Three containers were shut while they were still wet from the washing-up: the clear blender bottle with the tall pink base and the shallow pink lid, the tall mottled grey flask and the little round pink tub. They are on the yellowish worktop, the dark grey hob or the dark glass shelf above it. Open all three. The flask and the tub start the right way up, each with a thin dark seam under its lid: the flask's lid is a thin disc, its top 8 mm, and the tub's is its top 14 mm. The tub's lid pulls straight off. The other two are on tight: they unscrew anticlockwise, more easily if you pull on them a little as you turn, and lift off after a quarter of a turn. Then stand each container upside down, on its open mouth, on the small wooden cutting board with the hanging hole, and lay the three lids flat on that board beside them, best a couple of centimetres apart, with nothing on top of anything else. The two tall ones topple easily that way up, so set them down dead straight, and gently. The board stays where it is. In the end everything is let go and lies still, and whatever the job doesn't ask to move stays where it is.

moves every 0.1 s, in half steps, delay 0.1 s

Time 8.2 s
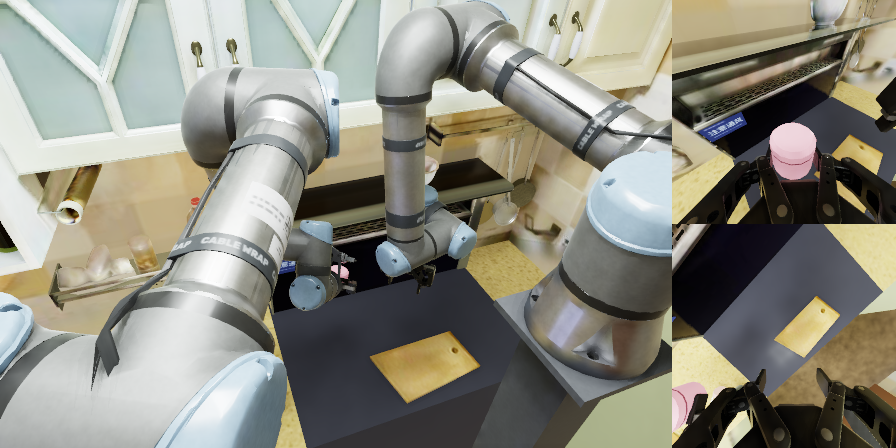C537 R541705450497600501588504453079 L500711460527562574593503464059

R328528491486534510500 L549632449524568491490
R343526491489532509500 L545604429520560492490
R355524491489530509500 L541582421515550492490
R379520491491524508500 L527554437510534495490
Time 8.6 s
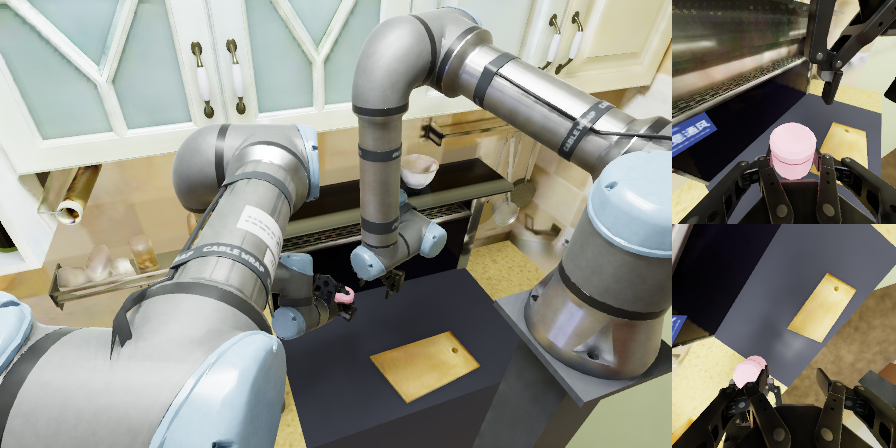C537 R523708449493600497582504442079 L505725456546555570582504443059

R397516493492520506500 L518532458506522496490
R430512494494514504500 L508516475503512499490
R455508495495510503500 L504508489503506499490
R476506496497506501500 L502502494
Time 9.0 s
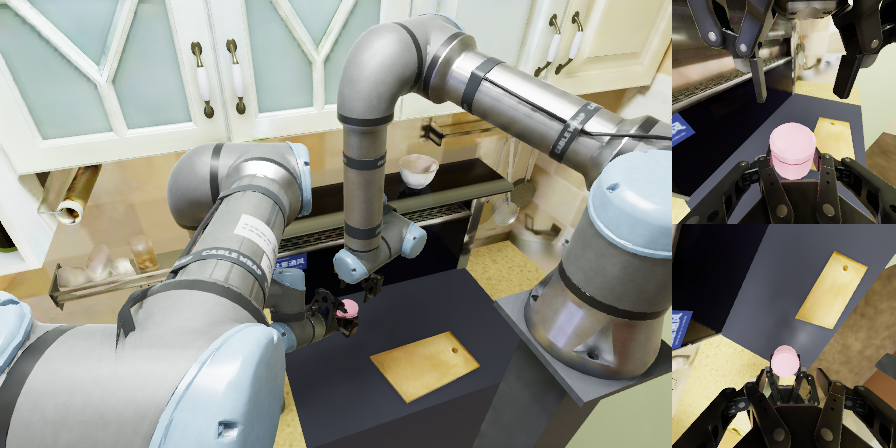C537 R510710448490599495576505435079 L508730450555552566575504434059

R488504498
R494502498
R497502497
hold
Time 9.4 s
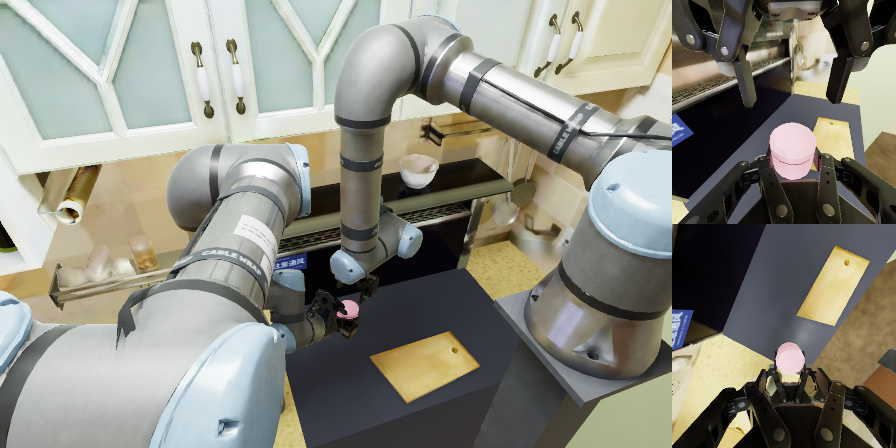C537 R508710448489599494575504434079 L508730450555551566575505434059

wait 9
R499518497
R497536495
R494558494
R491574495
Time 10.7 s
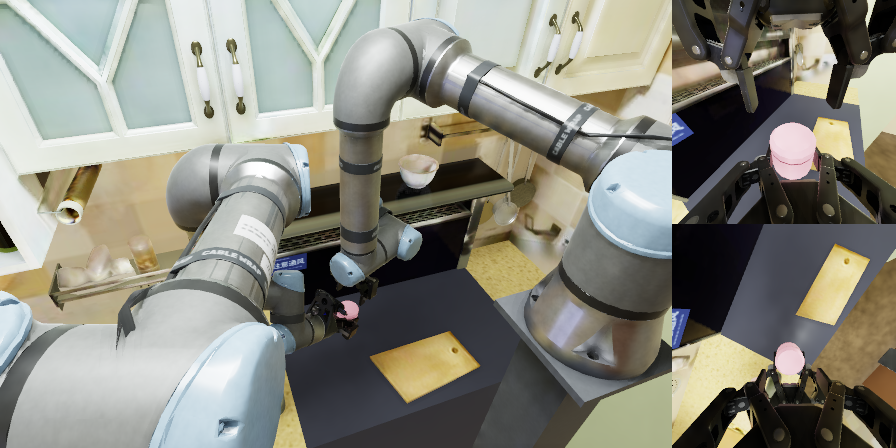C537 R508712447489599494575504434079 L508730449555551566575505434059

R491572495
R493566496
R494546498
R496530499
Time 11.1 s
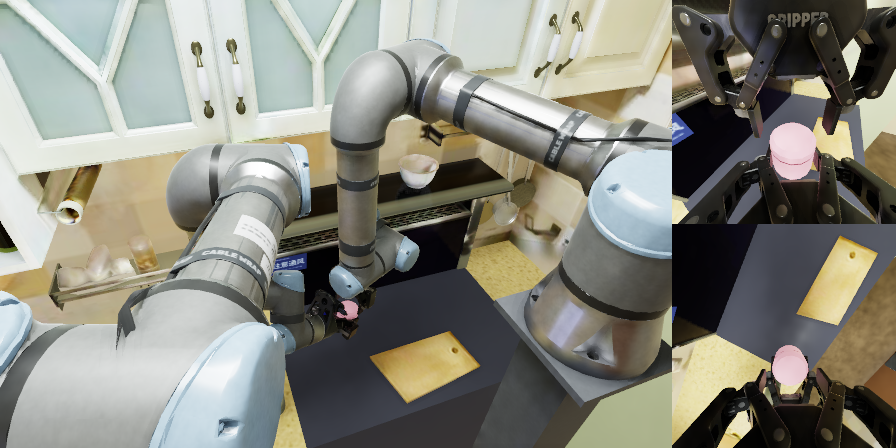C537 R507720447489599494575504434079 L508730449555551566575505434059

R498516499502500501460
R497510501502500501460
R499506502500500500460
hold
